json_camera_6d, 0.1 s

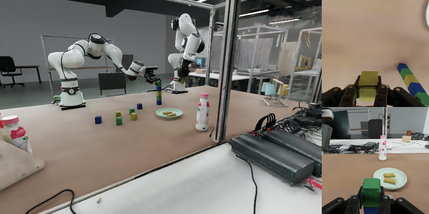R -19 -186 1340, 51 52 -69, -85 16 -51, 32. L 164 -218 1352, -25 87 43, -70 15 -70, 32. Camera 386, 0 -96 -29
{"right": {"position": [-0.019, -0.186, 1.340], "rotation": [0.157, -0.842, -0.516, -0.845, 0.156, -0.511], "gripper": 0.032}, "left": {"position": [0.164, -0.218, 1.352], "rotation": [0.672, 0.474, -0.569, -0.698, 0.147, -0.701], "gripper": 0.032}}

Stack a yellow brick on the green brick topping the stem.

{"right": {"position": [-0.019, -0.182, 1.341], "rotation": [0.159, -0.842, -0.515, -0.845, 0.153, -0.512], "gripper": 0.000}, "left": {"position": [0.132, -0.233, 1.336], "rotation": [0.659, 0.473, -0.585, -0.715, 0.152, -0.683], "gripper": 0.000}}
